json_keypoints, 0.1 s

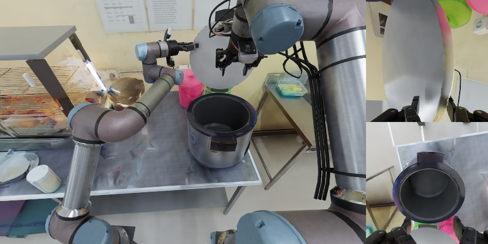R 452 -167 619, 36 -7 -93, 4 100 -6, 69. L 839 -32 565, 53 -84 -8, 82 54 -19, 47. Camera -85 -9 916, 69 3 -72, 4 -100 0
{"right": {"points": [408.2, -159.2, 730.5, 449.9, -212.0, 621.6, 453.5, -122.8, 616.4]}, "left": {"points": [775.1, 68.7, 574.6, 866.3, -14.6, 558.9, 811.6, -50.3, 571.5]}}

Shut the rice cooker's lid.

{"right": {"points": [408.1, -159.3, 730.5, 449.8, -212.4, 621.6, 453.5, -122.5, 616.4]}, "left": {"points": [757.2, 73.7, 572.8, 845.2, -14.0, 564.5, 788.2, -46.9, 572.2]}}
